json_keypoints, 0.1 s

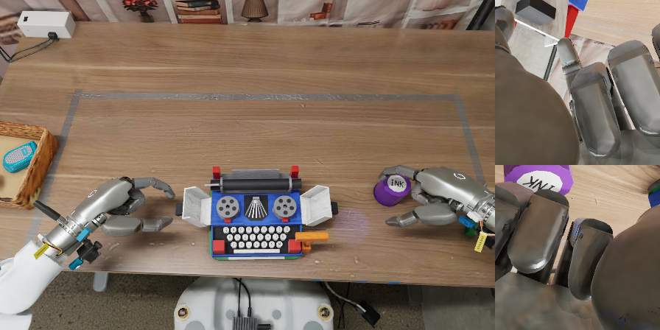R 431 -272 100, -1 45 -89, -100 0 0, 80, tips -76 -118 231, -71 -215 231, -30 -138 134, -6 -138 134, 8 -149 123. L 411 179 110, 2 -80 -61, 100 2 0, 40, tips -68 140 222, -67 191 223, -35 150 122, -17 156 123, 5 158 114. Camera 182 13 778, 44 1 -90, 1 -100 -1
{"right": {"points": [432.2, -325.9, 207.2, 481.5, -271.5, 99.9, 381.4, -271.9, 100.4], "thumb": [-75.6, -118.4, 230.9], "index": [-71.4, -214.7, 231.2], "middle": [-30.0, -138.2, 133.6], "ring": [-6.1, -138.1, 134.5], "little": [8.0, -149.1, 123.0]}, "left": {"points": [409.0, 274.0, 182.4, 440.8, 179.1, 109.9, 381.2, 178.0, 109.7], "thumb": [-67.8, 140.2, 221.7], "index": [-67.3, 191.0, 222.8], "middle": [-35.1, 150.2, 122.3], "ring": [-16.6, 155.7, 122.7], "little": [4.8, 158.4, 114.0]}}

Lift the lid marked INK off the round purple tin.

{"right": {"points": [433.8, -335.6, 208.8, 485.5, -295.2, 95.8, 382.0, -294.5, 96.1], "thumb": [-75.4, -118.9, 231.0], "index": [-71.1, -214.1, 231.3]}, "left": {"points": [408.9, 273.9, 182.5, 442.2, 179.1, 109.9, 379.8, 177.9, 109.8], "thumb": [-67.8, 140.3, 221.6], "index": [-67.2, 190.8, 222.8], "little": [4.7, 158.4, 113.9]}}
